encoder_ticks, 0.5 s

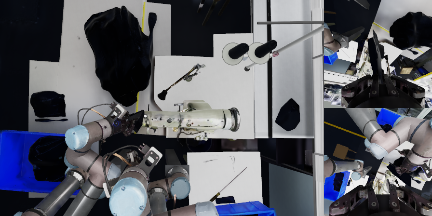R joints 104 -97 42 -35 -89 85, 230 -31 742, 0 0 -100, 94 34 0, 44. L joints 57 -112 107 -117 -110 28, 398 13 535, 23 -57 -79, 92 39 -2, 11. Camera 406 -92 1485, 4 -2 -100, 0 -100 2
3233,943,2527,1649,1031,3014,44,2693,779,3263,713,791,2366,11

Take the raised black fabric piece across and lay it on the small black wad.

3233,943,2528,1649,1031,3014,44,2920,966,3296,561,850,2339,0
